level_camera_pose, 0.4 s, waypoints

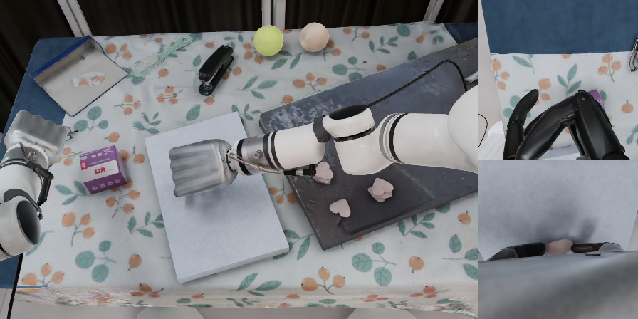R -113 703 362, -2 100 10, -98 0 -18, 30, tips -13 96 121, -24 123 139, -27 82 85, -45 82 84, -55 84 61. L -387 635 366, -12 99 -13, 6 13 99, 54, tips 32 86 125, 48 131 135, 39 81 78, 58 80 75, 65 81 52. Camera 740, -6 86 51, 100 7 0
R472676341498600510402500482030t500500500i500500500m500500500r500500500l500500500 L403659341488599487506513599054t500500500i500500500m500500500r500500500l500500500

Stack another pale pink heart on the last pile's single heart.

R472669341498599510402500482016t500500501i500501500 L403659341488598487506513599055t500501499
